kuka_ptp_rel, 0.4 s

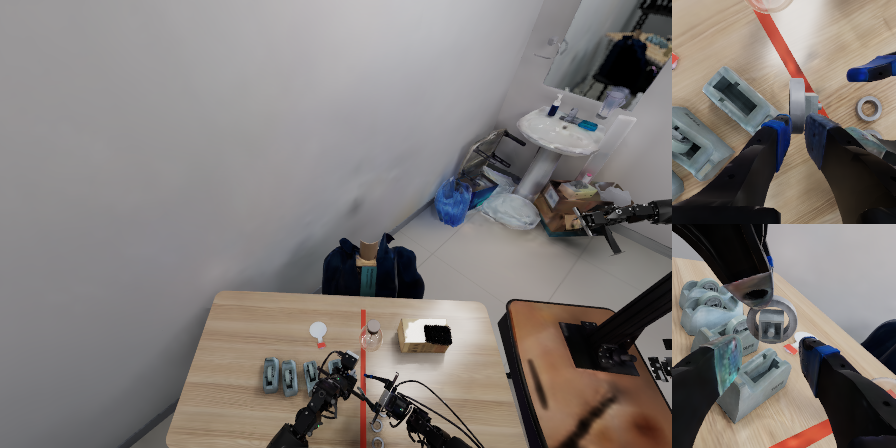R joints 13 33 -57 74 7 6 39, 278 8 168, 52 86 1, 82 -50 29, 35. L joints -10 -23 28 117 -25 8 75, 287 49 183, 50 -33 -80, -50 -87 5, 9. Camera -69 66 1278, 68 4 -73, 6 -100 -1

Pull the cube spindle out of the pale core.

R: PTP_REL {A1 0.40, A2 -0.69, A3 -0.11, A4 -0.43, A5 -0.07, A6 0.02, A7 -0.33}
R: GRIP(35.3)
L: PTP_REL {A1 -0.82, A2 -1.22, A3 0.82, A4 -0.26, A5 -1.70, A6 0.80, A7 -0.53}
L: GRIP(0.0)
